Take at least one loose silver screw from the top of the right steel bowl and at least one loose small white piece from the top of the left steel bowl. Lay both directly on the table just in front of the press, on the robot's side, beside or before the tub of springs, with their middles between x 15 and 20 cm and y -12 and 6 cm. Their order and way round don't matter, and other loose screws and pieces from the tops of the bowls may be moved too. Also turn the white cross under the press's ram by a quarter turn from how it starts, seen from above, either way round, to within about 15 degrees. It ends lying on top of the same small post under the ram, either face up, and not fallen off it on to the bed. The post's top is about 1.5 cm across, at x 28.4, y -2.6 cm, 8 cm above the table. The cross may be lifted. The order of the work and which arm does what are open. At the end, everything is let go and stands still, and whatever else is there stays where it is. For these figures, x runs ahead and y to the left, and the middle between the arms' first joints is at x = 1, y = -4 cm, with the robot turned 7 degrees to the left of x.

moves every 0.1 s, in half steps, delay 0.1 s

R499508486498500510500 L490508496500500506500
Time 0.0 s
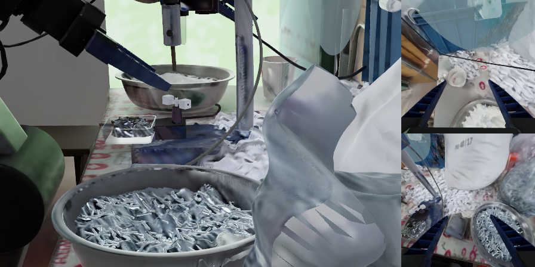C517 R487539434578560517523497403102e379468393 L527539574580558486482501402102e412505555

R499518474495500522500 L480514493503500514500
R506522456491500534500 L465524485505502522500e481492529
R508528446490500542500 L455530482505502528500e480488539
R515526437488498545500 L447538482509504532500
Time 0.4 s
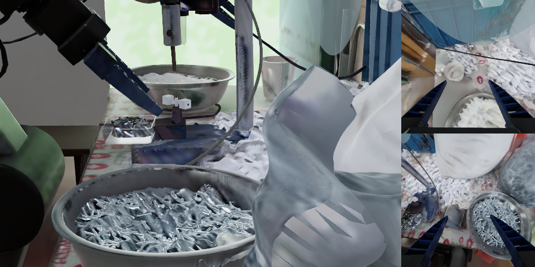C517 R485546426559580513522499402102e394467381 L520544571571570487482500402102e410504558

R515528435488498545500 L451534480507504530500
R519528431486498545500 L453532480505502530500e495488534
R517530431486498547500 L453532482507502530500e498484544
R517532433486500545500 L449534482509506530500
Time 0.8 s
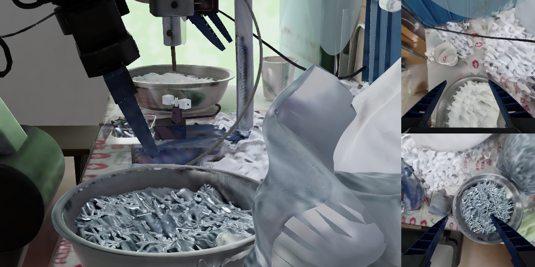C517 R485552415530595508523501403102e416465370 L512551568556582489482500402102e409502563

R513536435488502547500 L449534480505504530500
R510542452491500536500 L457528484505502528500e515490529
R511544466491500526500 L463526486505502526500e518486539
R497536484495502520500 L472520491505504518500
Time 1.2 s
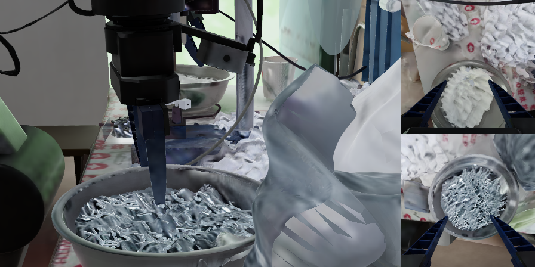C517 R485562403499600499523500403102e435468371 L500558564535594493480500402102e411500568

R500524492498502512500 L484512491502502510500
R500512496 L494504496e505490520
R498504500 Le503490522
hold
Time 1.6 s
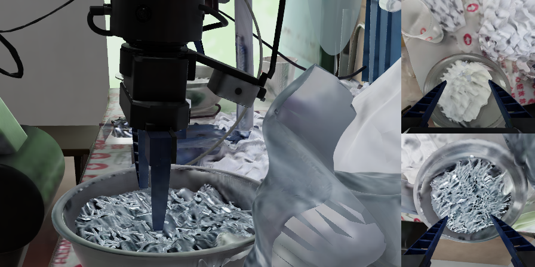C517 R486564402494600498522500402102e439471374 L498560563530595494479500402102e413499571

hold
hold
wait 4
R498500504502498494460 L498506498500490500460
R494502510502496488460 L498512498500480500460
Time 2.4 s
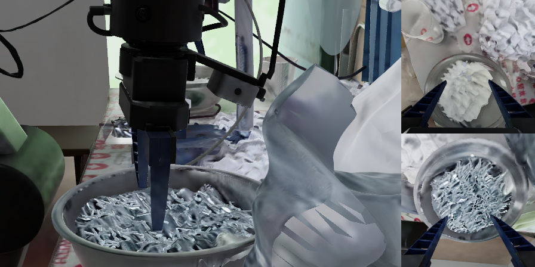C517 R485565402494600499522500403096e438471373 L499560563530595494480500402095e413499572

R491502512503494480460 L496522492500468500460e496506488
R487504517507492476460 L496528492500456500460e497506486
R484508509503494484461 L492532492500466502473
R488510502502498494478 L494532492500476502488
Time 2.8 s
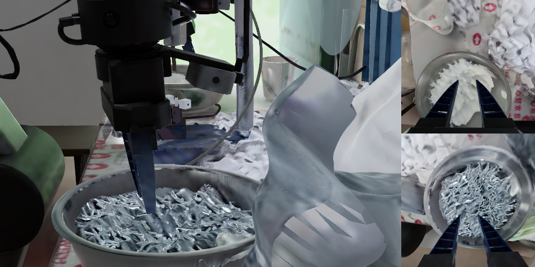C517 R483566405508600502527500404025e430469371 L498565563531595503508500400032e412500569

R498510502502498496493 L496530496500488502500
R500512500 L498526496e503490522
R500510498 L498518498e503486534
R500506498 L498512502
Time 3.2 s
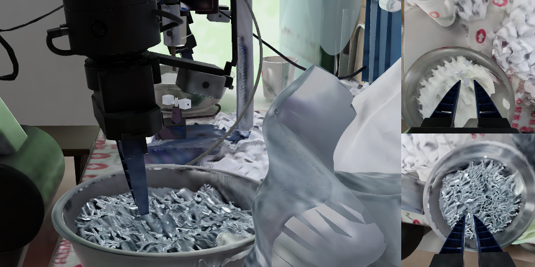C517 R483568406510599503528500404018e428469371 L498569562530595504514500401030e413500568

L500506500
hold
hold
hold
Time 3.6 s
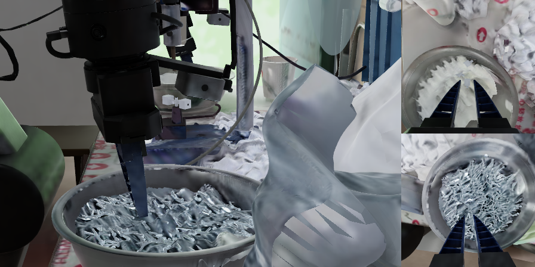C517 R483568406510599503528500404018e428470371 L498571562530595504514500401030e413500570

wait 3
R500502500
R500504500
R500504500
R500504500
R502504500
hold
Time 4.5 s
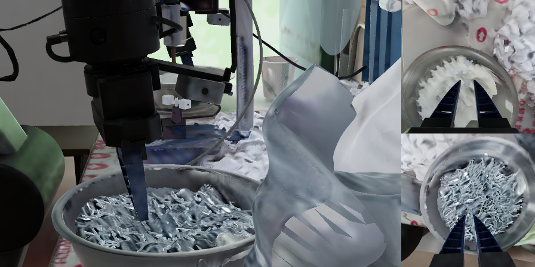C517 R483569406510599503528500404018e428470372 L498571562530595504513500401030e413500570

R502502500
R502504500
R500500500
hold
R500498500
hold
R500500500
R500502500
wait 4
R498502500500500500482 L500500500500500500470
R498502500500500500482 L500500500500500500470
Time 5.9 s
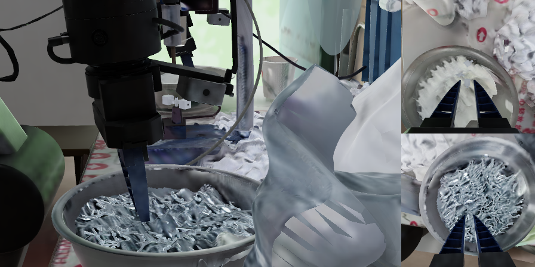C517 R483569406511599503528500404007e428470372 L498571562530595504513500401017e413500570

R498502500500500500493 L500500500500500500484
R498498498 L500500500500500500489
R500496498 L500500500500500500489
R500496498 L500500500500500500489
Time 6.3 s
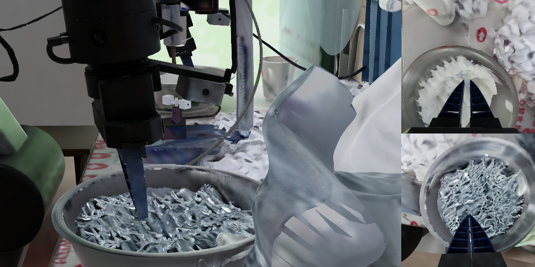C517 R483569406511599503528500404002e428470372 L498571562530595504513500401012e413500570

hold
hold
R500480500 L498482498
R500466502 L498464496
R492454510 L492448488
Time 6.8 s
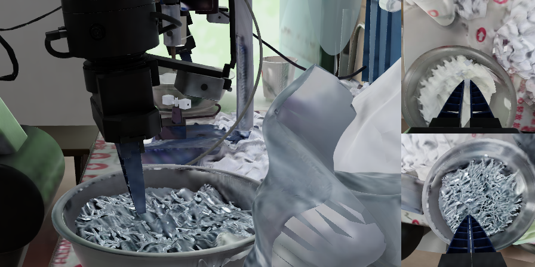C517 R483567406510599503528500404002e427469371 L497568562530595504513500401012e413499571

R485448521 L483442481e495480536
R487458519 L485456483e500476542
R493474512 L490474490
R496488504 L494488494
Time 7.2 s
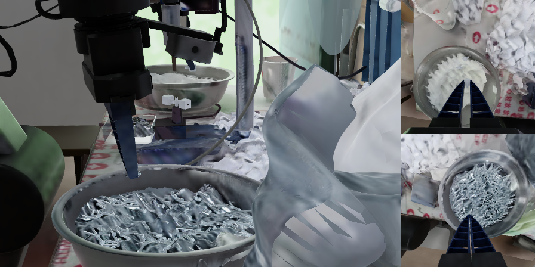C517 R480558409511599503528500404002e427466369 L495558559530595505514500401012e413496576

R498494502 L498496496e500494510
Le500494510
hold
hold
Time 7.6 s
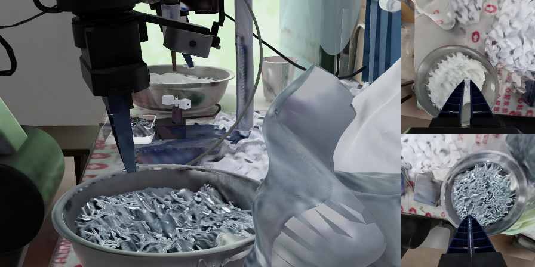C517 R480558410511599503528500404002e427465369 L494558559530595505513501401012e413495578

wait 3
R493500518502490498499 L488500489498512496490
R488500537506482494499 L473500479498522494490
R475502565510468490499 L447502468498536496490
R465502584511460488499 L436500457498548494490e446446554
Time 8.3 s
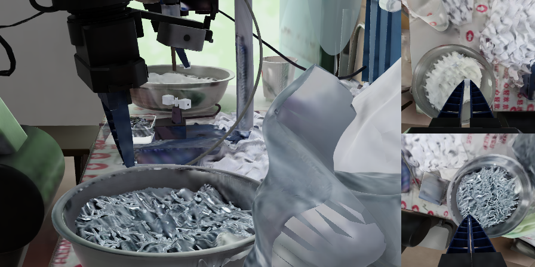C517 R479557416515599507541500409002e425465369 L490557554534594498497498400012e407491581

R458500594516458489499 L428502453496552492490e446438556
R460500592515458487499 L426504455498554492490
R462510594513458487499 L430508451498552494490
R460516598514458489499 L438510447496552494490
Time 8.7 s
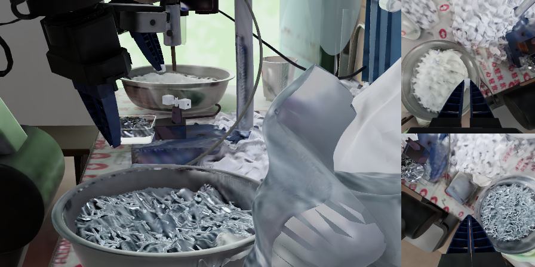C517 R472557432520596520564503423002e421467370 L479557545537591483464498407012e398483588

R466530605514460489499 L447524420496550494490
R470542607512464490499 L450538396498548494490
R470550609512466490499 L459546378496548492490
R470552609512466490499 L467548377494546492490e514552453
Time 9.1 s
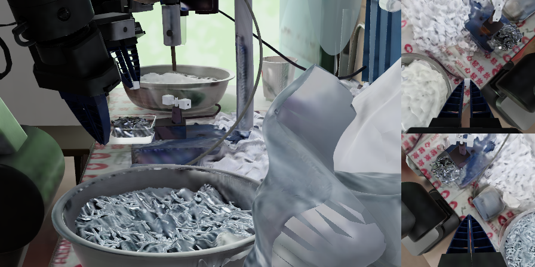C517 R466565455520591535585501447002e420478378 L467564523532589466429499430012e397483587

R477552583508474494499 L476552397496538494490e516550451
R486552557506484496499 L483552417496528496490
R497546530502494498499 L492548452498514498490
R497540518 L497544478
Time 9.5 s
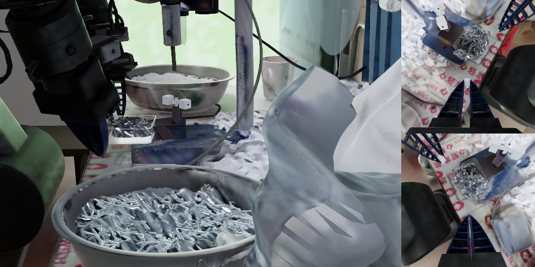C517 R462575467518589541591500459002e420486385 L464574506527586457416500446012e400491580

R500526512 L500532492
R498518508 L500520494
R500508504 L502508498e493506486
R500504504 Le492504490
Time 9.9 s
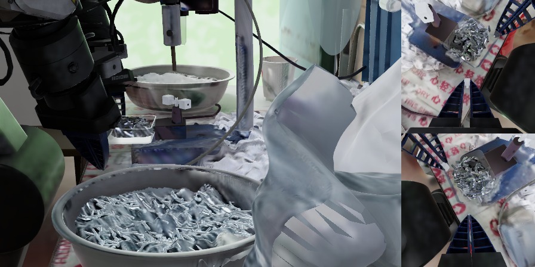C517 R462579468518589541591500458002e420488388 L464578505527586457415500447012e401493577

hold
hold
hold
hold
hold
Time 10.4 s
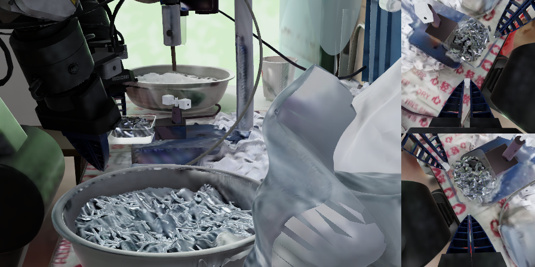C517 R462579469518589541591500459002e420488388 L464578505527586458416500446012e400494576

hold
hold
R500500500500500500540 L500500500500500500521
R500500500500500500540 L500500500500500500521
R500500500500500500540 L500500500500500500516
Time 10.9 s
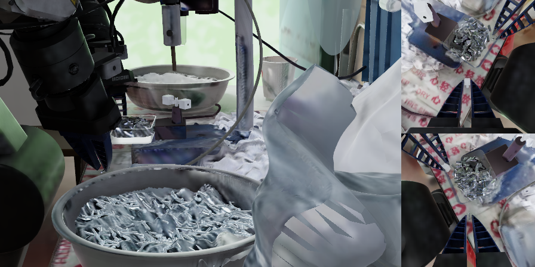C517 R462579469518589541591500459032e420488388 L464578505527586458416500446029e400494576

R500500500500500500540
R500500500500500500526
R500500500500500500511
hold
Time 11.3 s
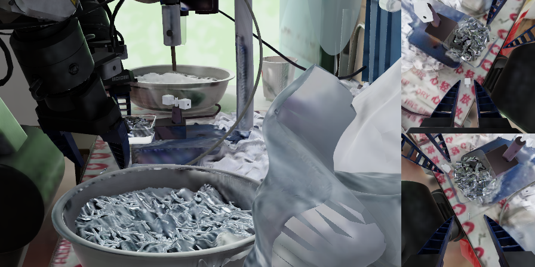C517 R462579469518589541591500459071e420488388 L464578505527586458416500446031e400494576

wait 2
R502478498508504494500 L498490500
R504456494513510487500 L498482502
R504438488525520481500 L500464512498500496500
R507430488533526477500 L501452522496498494500
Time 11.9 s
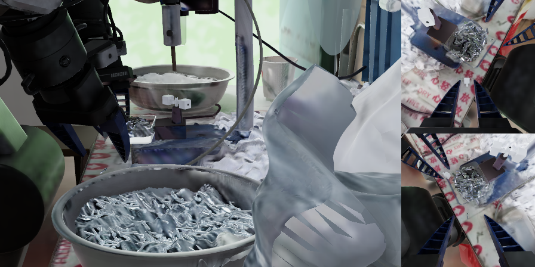C517 R464573469527584547589497454071e414484385 L463576505527586457416500446031e399492578

R505436486535526477500 L506442542481494487500
R512442490535528475500 L510436560469490479500
R535466515535528475500 L505446574473490479500e481408577
R558486542535530477500 L503450564475492481500
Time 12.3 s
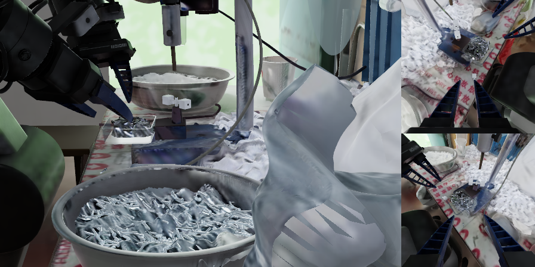C517 R468559470552561560578495438071e397478386 L465563513539574446419500442031e395480589

R577498561537530474500 L502468546484494489500
R581504565537530472500 L499484532492498494500
R564510549519526485500 L500490512
R549510534506524496500 L498498506
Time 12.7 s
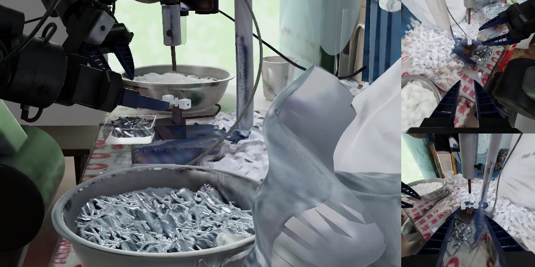C517 R484558483574533558562499421071e391489408 L466557522547564440421500439031e397468599

R541506522502522500500
R533508519502520502500
R522506511500514502500
R514506505500508502500
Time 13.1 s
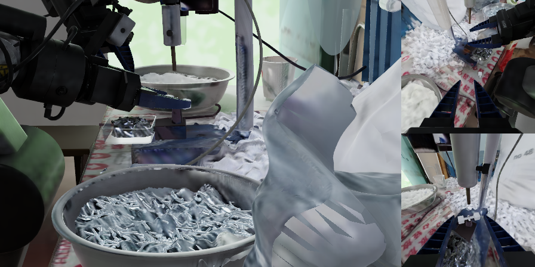C517 R491558488581532550552500415071e390492422 L466557522547564440421500439031e397468599

R506506500
R502504498
R502502496
R502502496
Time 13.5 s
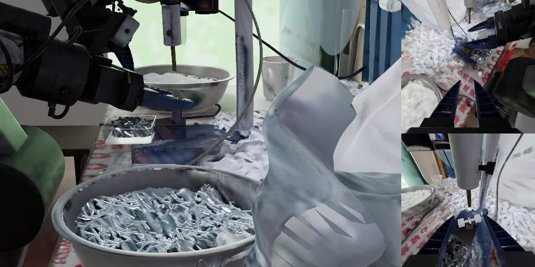C517 R492559488582532548550500413071e389493425 L466557522547564439421500439031e397468599

R502502496
R500502496
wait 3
R500500498500500500460
R500500500500500500460
R500500500500500500460
R500500500500500500460
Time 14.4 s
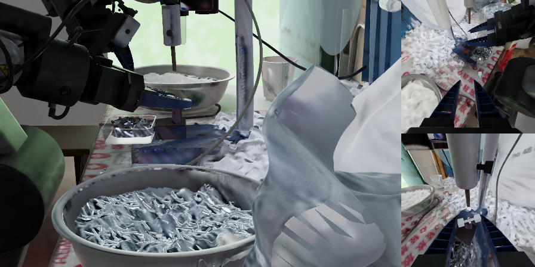C517 R492559488582532547550500413054e390493425 L466557522547564439421500439031e397468599

R500500500500500500460
R500500500500500500460
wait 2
R500498500500490500490
R498496500498480500490
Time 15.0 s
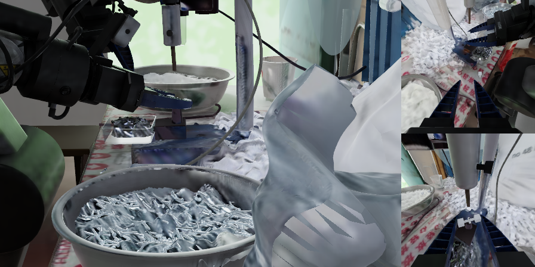C517 R492559488581533549552501414054e393493420 L466557522547564439421500439031e397468599

R500494502498464500490
R500496506500454500490
R502496504496450498490
R500496506496448498490
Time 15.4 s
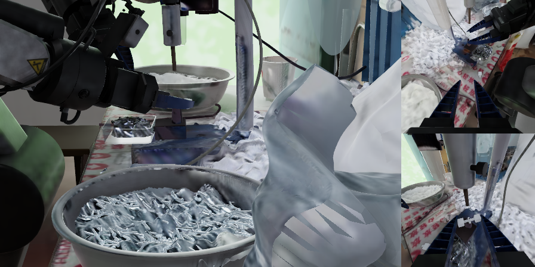C517 R491559488566534567571501429054e406493404 L466557522547564439421500439031e397468599

R500496504498448498490
R500498502496448498490
R500500500496450498490
R502500500496450496490
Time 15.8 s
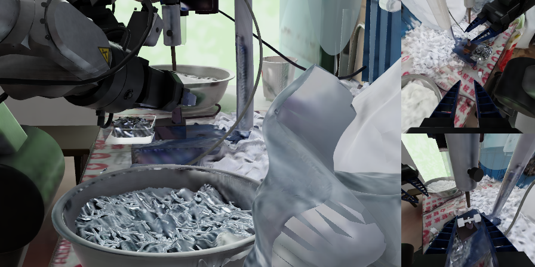C517 R490558489539535585591502458054e435487388 L466557522547564439421500439031e397468599

R502502498496448496490
R502502498496448498490
R506504496494450498490
R504502498496452496490
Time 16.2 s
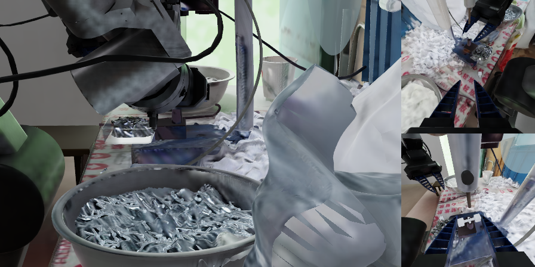C517 R490558488502536593600501498054e461479392 L466557522547564439421500439031e397468599

R504500502498452496490
R502502500498452498490
R506502502498454498490
R506504502498460498490
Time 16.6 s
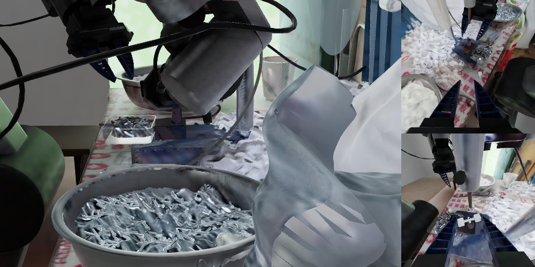C517 R489558488470536588595500532054e473478408 L466557522547564439421500439031e397468599

R506506502498472498490
R506508502498484498490
R504506500498494498490
R504504502
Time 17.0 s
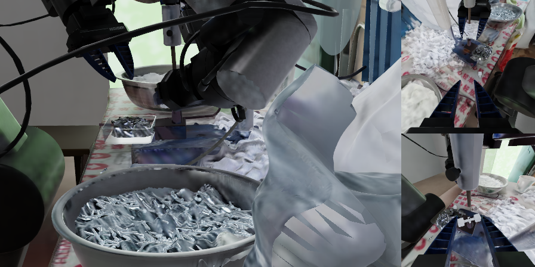C517 R489559488459537583590500545054e476482425 L466557522547564439421500439031e397468599

hold
hold
R500500500500498500519
R500500500500498500519
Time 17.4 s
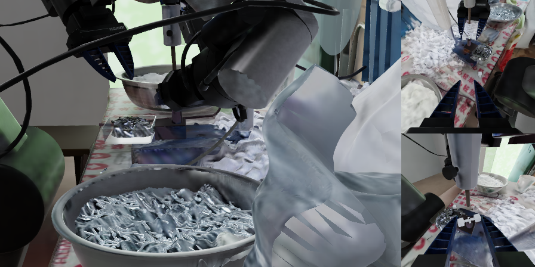C517 R490559488459538583589500545055e475482427 L466557522547564439421500439031e397468599

R498500502500498500516
hold
hold
hold
